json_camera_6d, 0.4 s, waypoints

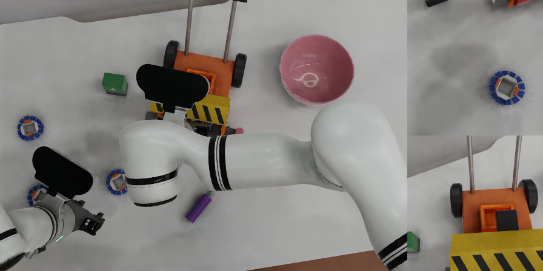R -30 -20 852, 9 -17 98, 98 20 -5, 40. L -212 140 887, 10 6 99, 85 51 -12, 36. Camera 975, 0 -25 -97
{"right": {"position": [-0.030, -0.020, 0.852], "rotation": [0.183, -0.965, -0.186, 0.979, 0.196, -0.051], "gripper": 0.040}, "left": {"position": [-0.212, 0.140, 0.887], "rotation": [0.517, -0.856, -0.003, 0.850, 0.514, -0.119], "gripper": 0.036}}

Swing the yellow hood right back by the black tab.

{"right": {"position": [-0.021, -0.060, 0.843], "rotation": [0.191, -0.954, -0.232, 0.976, 0.209, -0.054], "gripper": 0.040}, "left": {"position": [-0.212, 0.140, 0.887], "rotation": [0.517, -0.856, -0.003, 0.850, 0.514, -0.119], "gripper": 0.034}}
